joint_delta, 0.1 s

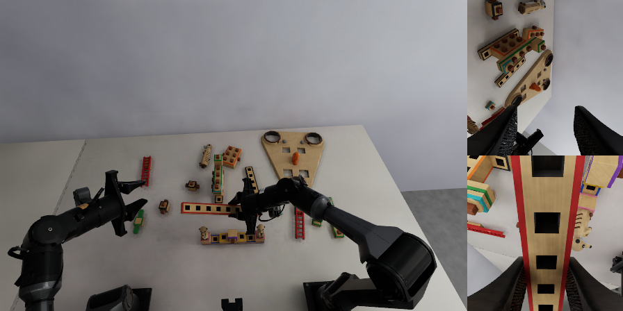R joints 33 84 -52 45 37 87, 236 -27 188, 20 65 -73, -97 0 -26, 31. L joints 15 47 -49 -47 62 -50, 225 215 335, 71 -47 -53, 58 -3 81, 46. Camera -96 -35 887, 62 0 -79, -3 -100 -3

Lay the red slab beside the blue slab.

R508581445420520577469 L503500507521496497499
